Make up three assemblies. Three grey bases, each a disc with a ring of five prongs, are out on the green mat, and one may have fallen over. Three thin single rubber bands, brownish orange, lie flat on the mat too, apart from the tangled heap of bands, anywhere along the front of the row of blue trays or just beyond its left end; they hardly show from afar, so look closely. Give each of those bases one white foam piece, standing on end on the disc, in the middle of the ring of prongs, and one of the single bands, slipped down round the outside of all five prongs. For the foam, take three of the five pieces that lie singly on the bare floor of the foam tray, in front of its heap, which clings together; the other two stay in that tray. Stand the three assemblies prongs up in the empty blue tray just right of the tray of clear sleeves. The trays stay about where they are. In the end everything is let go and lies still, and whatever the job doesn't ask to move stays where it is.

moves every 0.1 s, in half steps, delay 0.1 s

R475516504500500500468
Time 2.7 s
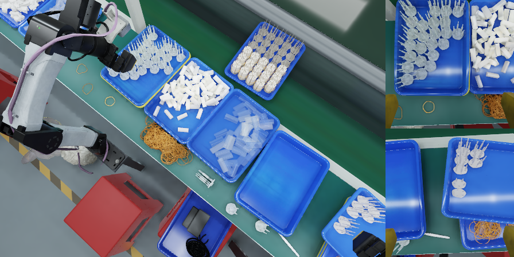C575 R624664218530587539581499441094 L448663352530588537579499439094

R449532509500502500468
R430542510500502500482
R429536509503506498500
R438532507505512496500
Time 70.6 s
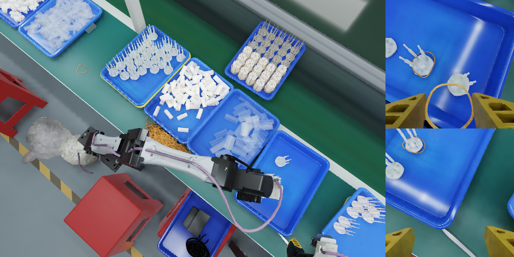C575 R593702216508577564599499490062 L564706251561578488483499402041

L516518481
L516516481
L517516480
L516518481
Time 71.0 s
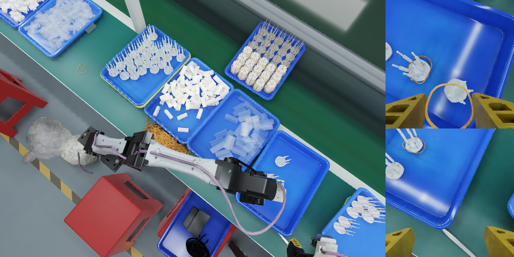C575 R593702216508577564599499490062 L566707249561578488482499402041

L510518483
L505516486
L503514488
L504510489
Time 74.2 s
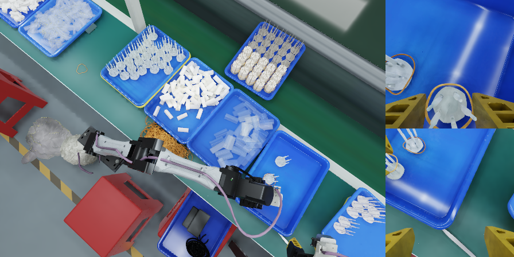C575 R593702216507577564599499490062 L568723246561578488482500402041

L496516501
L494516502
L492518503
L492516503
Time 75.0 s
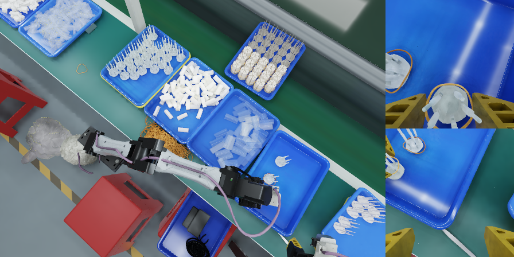C575 R593702216507577564599499490062 L568725246561578489482500402041

hold
hold
hold
hold
L500496500500500500514
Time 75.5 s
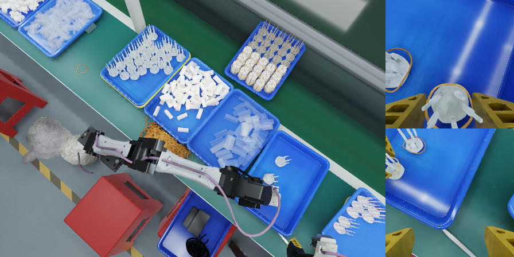C575 R593702216507577564599499490062 L568725246561579489482500402041

L502494499500500500510
L491450502500500500505
L481408504
L460384517500496497500
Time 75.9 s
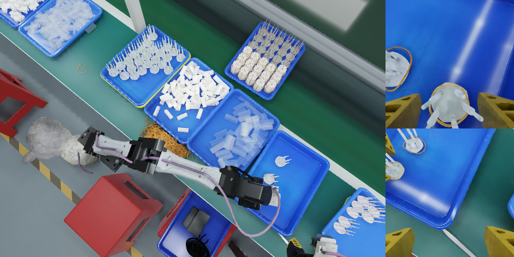C575 R593702216507577564599499490062 L567726247559580489482500402051

L446360528500494493500
L431372542499490488500
L427402550499488488500
L429444552500486490500
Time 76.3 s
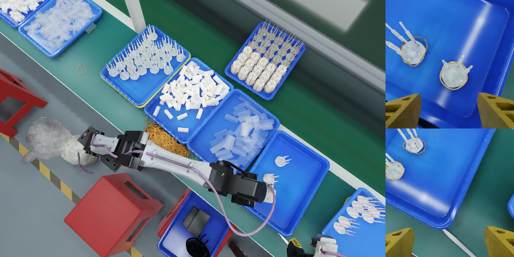C575 R593702216507577564599499490062 L558712250559580491484501401051

L437466555500484490500
L442470559500482487500
L443458561501482484500
L446446561500484480500
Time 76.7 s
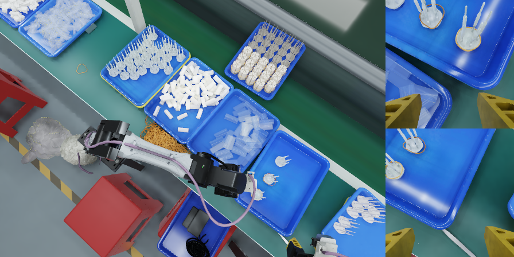C575 R593702216507577564599499490062 L544713258558581496490502401051

L449440559499484478500
L447444560498484481500
L445454559500482483500
L441462557501482484500
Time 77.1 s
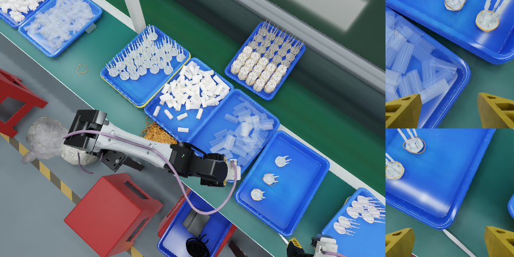C575 R593702216507577564599499490062 L532709267562578501497503400051

L436468558501482484500
L437470560499484486500
L439470561499484486500
L440472560502484486500
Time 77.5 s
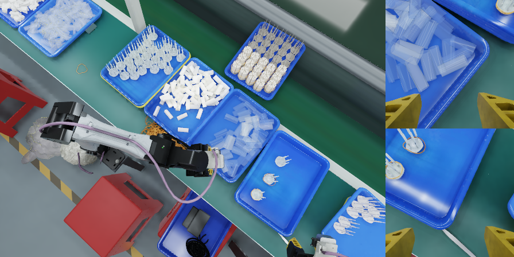C575 R593702216507577564599499490062 L520708275564576506505504400051

L438476557502484486500
L437480555502484489500
L436482558502484489500
L435484560502484489500
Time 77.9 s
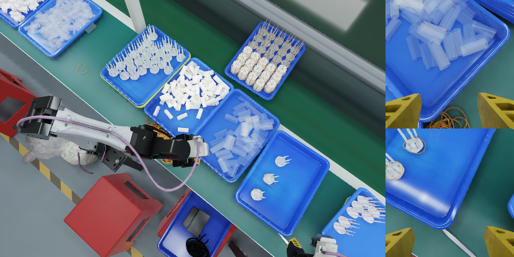C575 R593702216507577564599499490062 L508708284566574511512505401051

L432486559502484489500
L432488556503484490500
L432488556503486490500
L429492556504486492500
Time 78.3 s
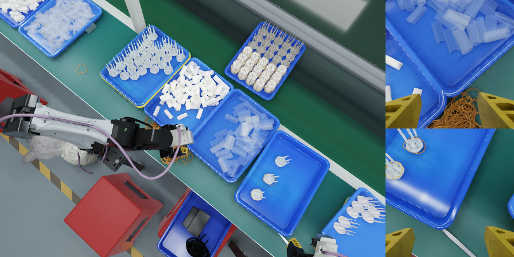C575 R593702216507577564599499490062 L497707293568571517521504402051

L425498557505486496500
L424500552504490499500
L423504551504490499500
L421508548503492500500
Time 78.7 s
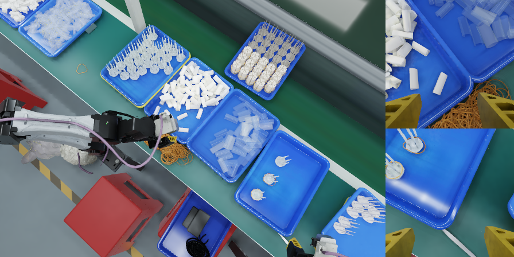C575 R593702216507577564599499490062 L486706303570567525531504405051

L418512544502494503500
L420512543502496503500
L422514539501498504500
L422518536501500504500
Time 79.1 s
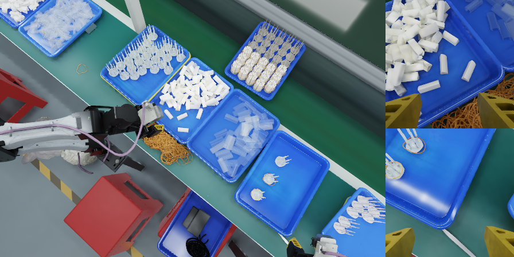C575 R593702216507577564599499490062 L473706313569564534541504409051

L423520531501502504500
L426520528500504503500
L430522523500506503500
L434518520498510501500
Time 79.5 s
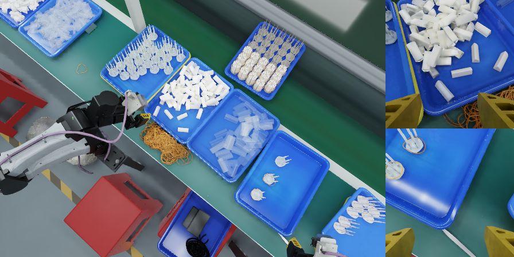C575 R593702216507577564599499490062 L459707324565562543552505415051

L439514516499514498500
L444510515500516497500
L451510512501518494500
L457506513501520492500
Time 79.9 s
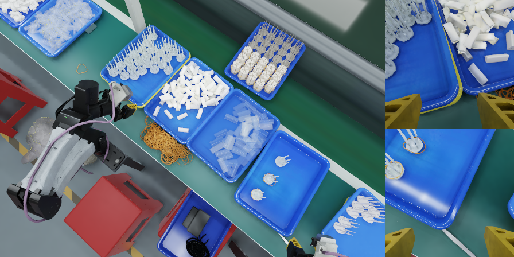C575 R593702216507577564599499490062 L445710333559564549560505421051

L458498517506518491500
L457490525510516490500
L457478533516516488500
L454474542519512488500
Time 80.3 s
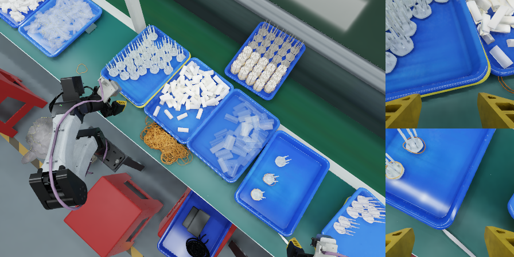C575 R593702216507577564599499490062 L433715338558566548564500423051

L451474545520510490500
L451474547520508490500
L444474552521504492500
L442478556520502493500
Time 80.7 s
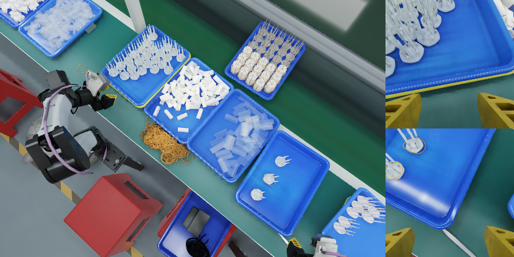C575 R593702216507577564599499490062 L422717345559564549566497425051

L441478557520500493500
L441482557520498493500
L438484557518496491500
L436488558517494492500
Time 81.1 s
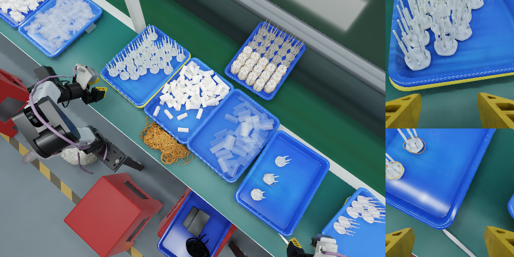C575 R593702216507577564599499490062 L411718353558562553569498427051

L435488560516494491500
L435490560516494491500
L433490558514492489500
L433492558513492490500
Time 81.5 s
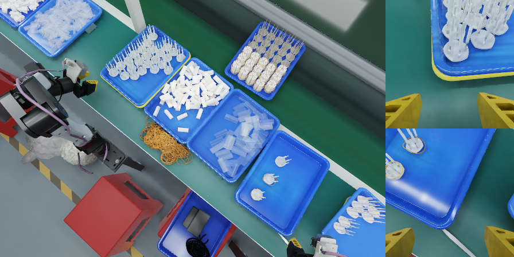C575 R593702216507577564599499490062 L399721361555560558573499432051

L433492558512492489500
L438492554512492489500
L457488540510494487500
L467488533509494488500
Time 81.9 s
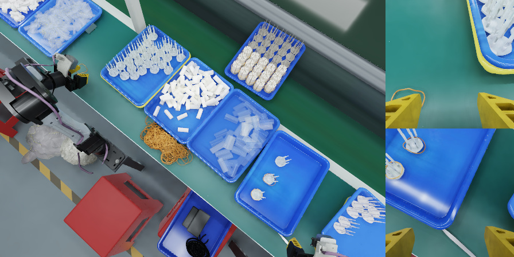C575 R593702216507577564599499490062 L388723370552558563577501436051

L472486529508496487500
L472488529508496487500
L474488525506496485500
L482488519506496485500
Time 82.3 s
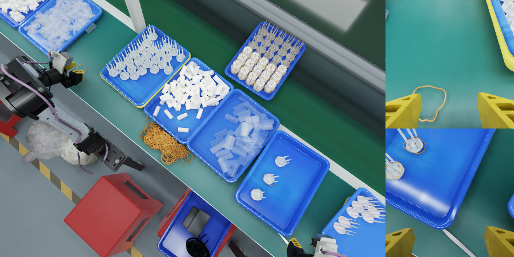C575 R593702216507576564599499490062 L382724374550557565578502438051

L488486517505496486500
L489486516505498486500
L489484516506498488500
L486486515506498488500
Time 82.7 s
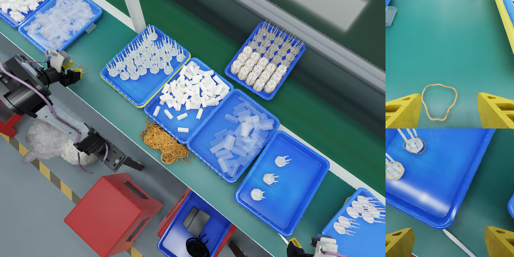C575 R593702216507576564599499490062 L379725376549556566580501440051

L488486514505498486500
L493486510505498486500
L498484507505500486500
L502484503506500488500
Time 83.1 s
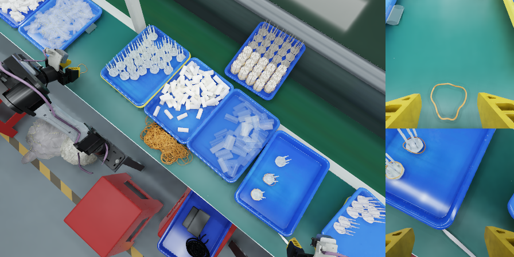C575 R593702216507576564599499490062 L377725378549556567581501441051

L505484504506502488500
L505484504506502488500
L505486504503502488500
L506488501503502488500
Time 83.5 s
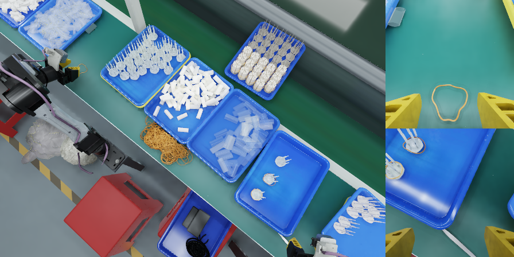C575 R593702216507576564599499490062 L377725378549555568581501441051

L504492499501500492500
L506496498
L504498499
hold
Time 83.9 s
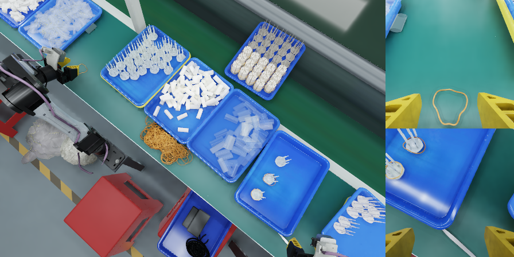C575 R593702216507576564599499490062 L377723379551552569580499441051

hold
hold
hold
L508522507500496500515
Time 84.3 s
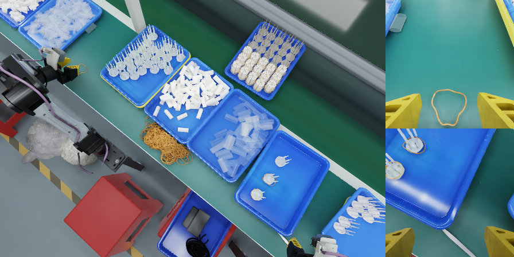C575 R593702216507576564599499490062 L377723378551551569581498441051

L511540512500494500515
L515554514498492501509
L513552518500492503500
L503536518502494506500
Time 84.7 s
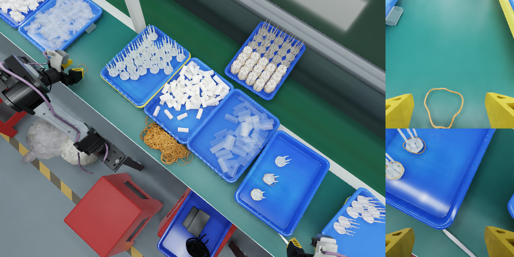C575 R593702216507576564599499490062 L379727378551551569582496443065

L495530516502494509500
L492530513502496509500
L496534508499498508500
L500536503498498507500
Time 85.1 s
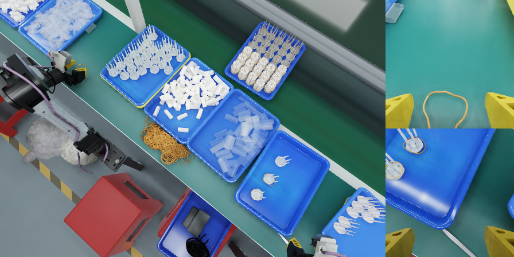C575 R593702216507576564599499490062 L380731381549550571583496445065

L500534503498498507500
L500528503498498507500
L500528503498500507500
L500530503498500507500
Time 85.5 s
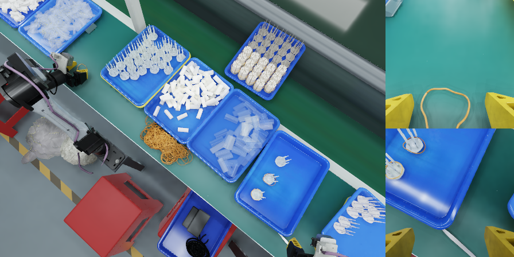C575 R593702216507576564599499490062 L380734381549549572584496445065

L500528500498500507500
L500522500498500507500
L500516500498500507500
L500516500498500507500
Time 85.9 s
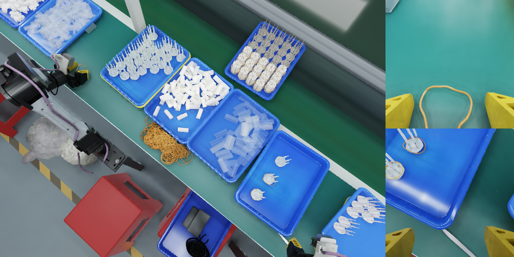C575 R593702216507576564599499490062 L380736381549549572584496445065

L500516500498500507500
L500516500498500507500
L502514499496500505500
L502512499
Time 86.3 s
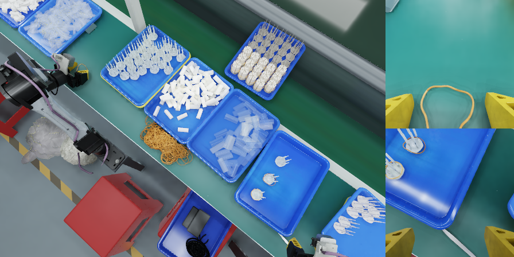C575 R593702216507576564599499490062 L379736381549550572584498445065

L502512496
L502512496
L502510496
L502510496
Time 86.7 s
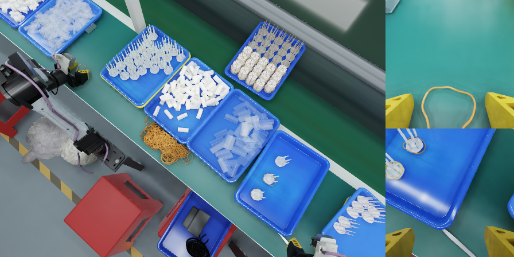C575 R593702216507576564599499490062 L379736382548550572583499445065

L501510494
L501510494
L502510496
L502508496
L502508496
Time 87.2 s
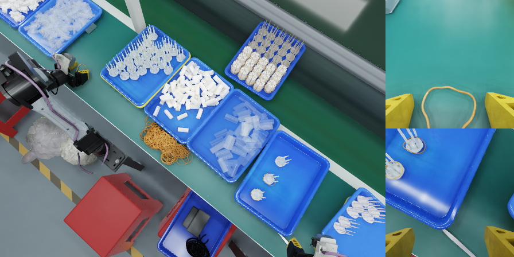C575 R593702216507576564599499490062 L379736382548550572583500445065

L502506496
L502506496
L502506496
L502506496
L502506496
L502506496
L502506496
L502506496
L502506496
L503504500497498500479
L504502502497498500479
L504502502497498500487
hold
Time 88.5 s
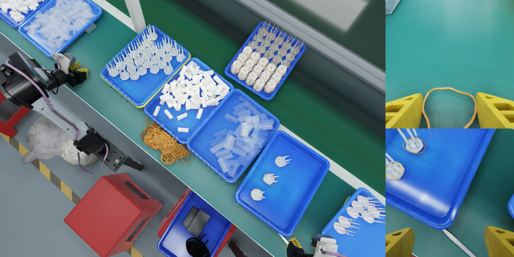C575 R593702216507576564599499490062 L380736382548550572583500445047

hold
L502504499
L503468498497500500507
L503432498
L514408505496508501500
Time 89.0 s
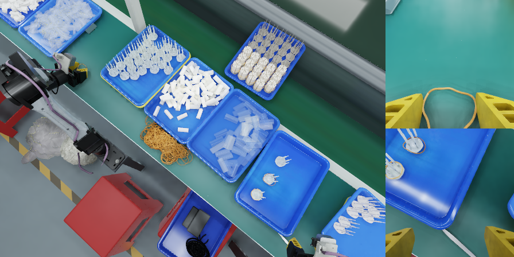C575 R593702216507576564599499490062 L380736382547551571584499445047

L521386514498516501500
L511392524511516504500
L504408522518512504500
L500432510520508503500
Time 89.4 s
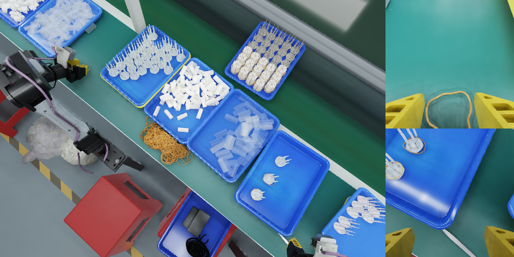C575 R593702216507576564599499490062 L383730382551558564581492442045

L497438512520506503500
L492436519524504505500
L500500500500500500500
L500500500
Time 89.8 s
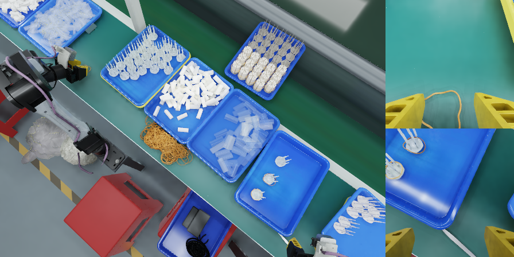C575 R593702216507576564599499490062 L384730381552559561580489442045

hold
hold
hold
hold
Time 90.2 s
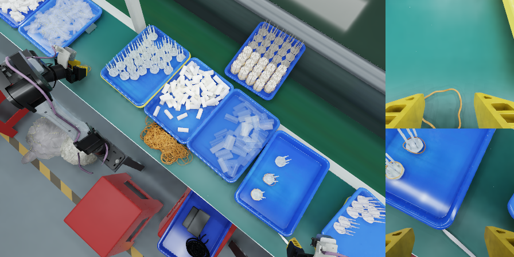C575 R593702216507576564599499490062 L384730380551560561581490442045

hold
L501494502500486500520
L502492499498470501520
L500486497495458504511
L490470507497450510500
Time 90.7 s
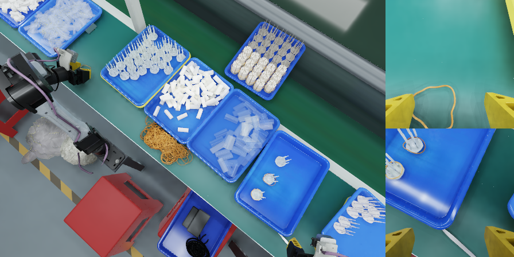C575 R593702216507576564599499490062 L386732378549562562584486448064

L477462520501446514500
L473466518501442514500
L472472513500440513500
L471472512500438513500
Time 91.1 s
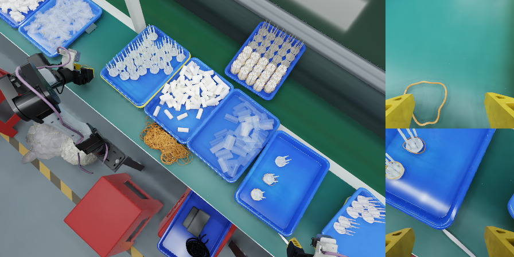C575 R593702216507576564599499490062 L387730377534566568593488465064

L471470512500438513500
L468468511500436513500
L467468510500436513500
L466468505500434513500
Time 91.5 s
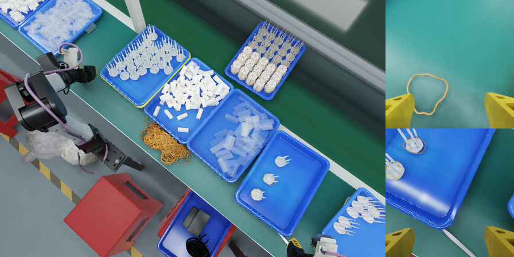C575 R593702216507576564599499490062 L387729377511571569599492493064

L468468501501434514500
L469468499501434514500
L469474499503448510500
L468480497505462506500
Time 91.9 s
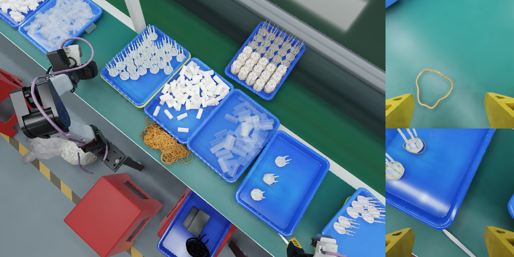C575 R593702216507576564599499490062 L387727377490574567598497518064

L470484497506476505500
L477482500506484505500
L481482502506488505500
L484482502506490505500
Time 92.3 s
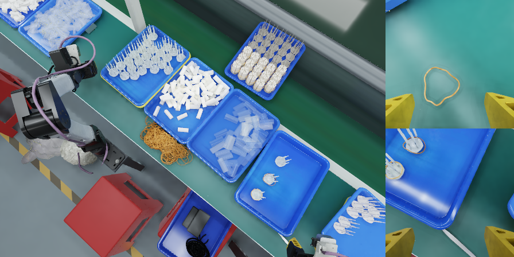C575 R593702216507576564599499490062 L385727377483574565596498527064

L488482504506494505500
L492486503505496504500
L495490504
L498496504
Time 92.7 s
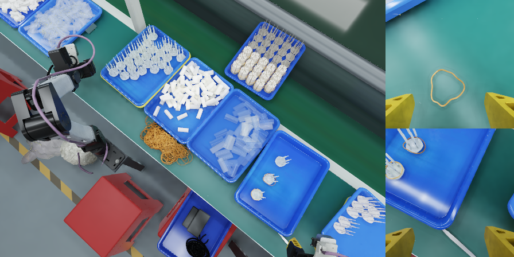C575 R593702216507576564599499490062 L384725377480573565595499530064

L500498503
L501498504
hold
hold
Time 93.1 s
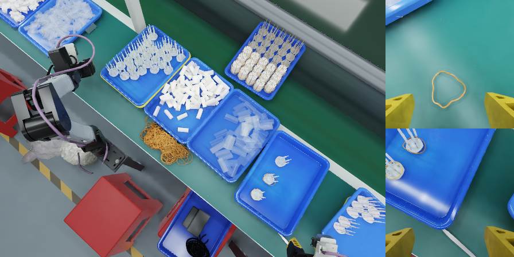C575 R593702216507576564599499490062 L383724377479572566595500531064

hold
hold
L497522510
L495540516
L494554522
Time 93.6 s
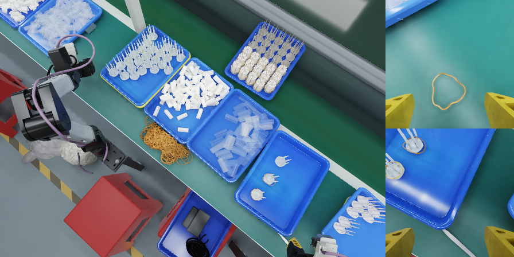C575 R593702216507576564599499490062 L383725378479571567595500531064

L494554519
L495530514
L497520512
L499520508
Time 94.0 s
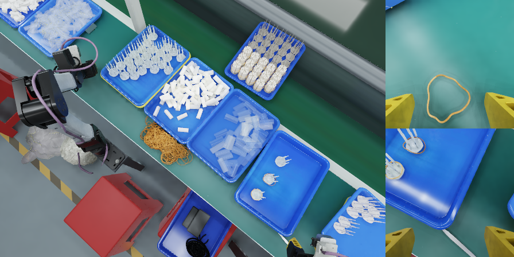C575 R593702216507576564599499490062 L382732380479573566595500531064

L499530506
L500534500
L500530500
L500522500
